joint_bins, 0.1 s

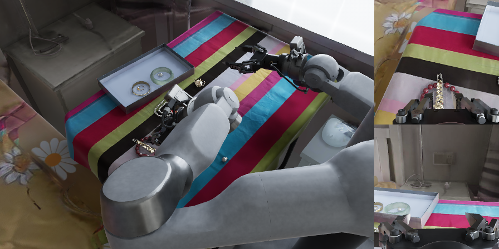R joints -76 80 32 115 8 -24 -7, 544 -202 112, 96 15 -24, 16 -99 0, 88. L joints -22 -44 80 -113 -126 -10 -70, 531 192 62, 62 16 -77, 25 -97 0, 28. Camera 79 547 841, 41 -46 -79, -75 -66 0

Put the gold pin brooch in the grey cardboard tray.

128 128 128 128 128 128 128 255 128 128 128 128 128 128 128 80
